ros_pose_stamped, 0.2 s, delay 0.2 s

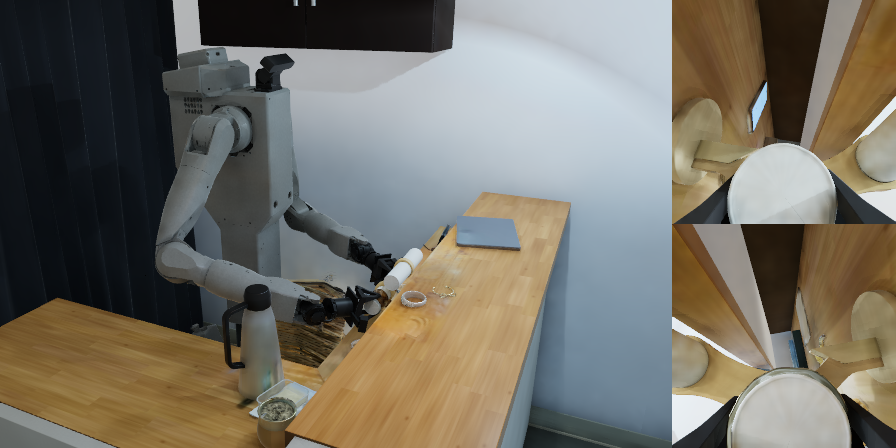R 580 -294 117, 69 71 -12, -19 1 -98, 59. L 592 -110 116, 76 -64 -13, 16 -1 99, 49. Base. Head 0 40. Camera 1034 -1834 960, -33 88 -34, 94 35 0
right_pose: {position: {x: 0.5802, y: -0.2941, z: 0.1167}, orientation: {x: -0.672, y: 0.332, z: -0.205, w: 0.630}}
right_gripper: {position: 0.0589}
left_pose: {position: {x: 0.5923, y: -0.1102, z: 0.1160}, orientation: {x: 0.666, y: 0.350, z: 0.251, w: 0.609}}
left_gripper: {position: 0.0495}
base: {forward: 0.0000, left: 0.0000, turn_left: 0.000}
head: {pan: 0.000, tilt: 0.697}

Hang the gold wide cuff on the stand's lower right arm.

right_pose: {position: {x: 0.5810, y: -0.2902, z: 0.1163}, orientation: {x: -0.670, y: 0.334, z: -0.205, w: 0.630}}
right_gripper: {position: 0.0523}
left_pose: {position: {x: 0.5924, y: -0.1101, z: 0.1160}, orientation: {x: 0.667, y: 0.350, z: 0.250, w: 0.609}}
left_gripper: {position: 0.0453}
base: {forward: -0.0001, left: -0.0001, turn_left: 0.000}
